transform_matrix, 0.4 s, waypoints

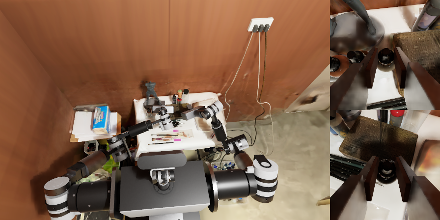R 546 -201 123, 58 21 -79, 34 -94 0, 20. L 619 -42 87, 61 -5 -79, -8 -100 0, 19. Camera -163 -2 1285, 53 -4 -84, -8 -100 -1
right matrix: 0.739 0.338 0.583 0.546 0.267 -0.941 0.207 -0.201 0.619 0.003 -0.785 0.123; gripper: 0.020
left matrix: 0.785 -0.084 0.614 0.619 -0.069 -0.996 -0.049 -0.042 0.616 -0.004 -0.788 0.087; gripper: 0.019

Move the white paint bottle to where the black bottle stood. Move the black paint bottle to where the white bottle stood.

right gripper: 0.012
left matrix: 0.783 -0.085 0.616 0.627 -0.069 -0.996 -0.050 -0.042 0.618 -0.004 -0.786 0.084; gripper: 0.034
